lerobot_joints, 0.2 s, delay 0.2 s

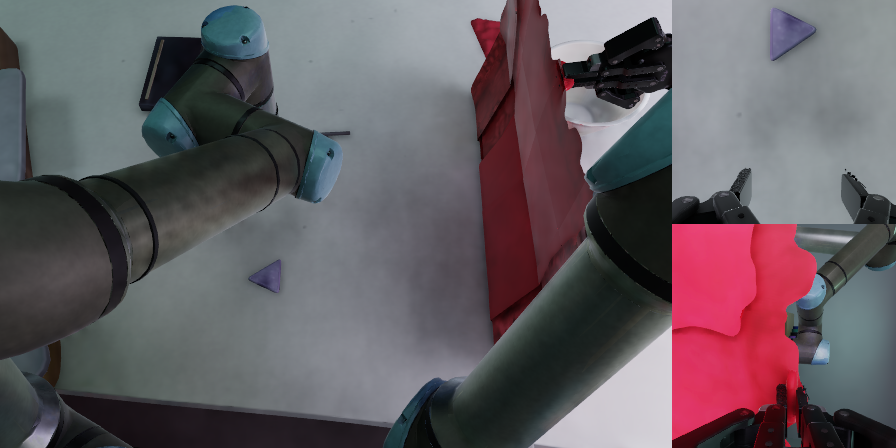R joints 50 -65 76 -26 -46 -80, 515 -243 345, -8 98 -17, -3 17 98, 9. L joints 67 -78 117 -130 -90 -26, 504 164 75, 0 0 -100, -8 100 0, 74. Camera 0 -6 867, 48 5 -88, 9 -100 0
{"right_j1.pos": 49.8, "right_j2.pos": -65.2, "right_j3.pos": 76.2, "right_j4.pos": -25.8, "right_j5.pos": -45.8, "right_j6.pos": -79.7, "right_grip.pos": 10, "left_j1.pos": 67.3, "left_j2.pos": -77.6, "left_j3.pos": 117.3, "left_j4.pos": -130.0, "left_j5.pos": -90.5, "left_j6.pos": -26.4, "left_grip.pos": 84}

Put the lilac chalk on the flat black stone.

{"right_j1.pos": 49.8, "right_j2.pos": -65.2, "right_j3.pos": 76.2, "right_j4.pos": -25.8, "right_j5.pos": -45.8, "right_j6.pos": -79.7, "right_grip.pos": 0, "left_j1.pos": 58.3, "left_j2.pos": -89.8, "left_j3.pos": 136.7, "left_j4.pos": -137.6, "left_j5.pos": -90.3, "left_j6.pos": -35.8, "left_grip.pos": 85}
